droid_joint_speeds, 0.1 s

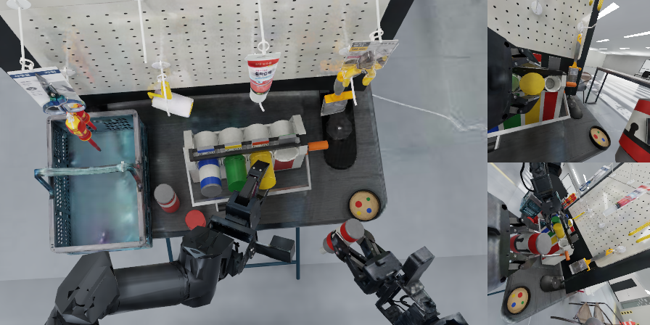R joints 13 -51 23 -106 -68 -2 7, 440 -209 199, 80 55 -25, 39 -78 -49, 44. L joints -74 17 -117 -87 30 34 33, 574 -44 205, 83 -45 -33, -39 -5 -92, 63. Camera 280 4 1603, 22 -1 -97, -4 -100 0

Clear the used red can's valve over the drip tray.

[0.00, 0.00, 0.00, 0.00, 0.00, 0.00, 0.00, 1.00, -0.05, 0.09, 0.02, -0.40, 0.09, 0.26, 0.14, 0.40]
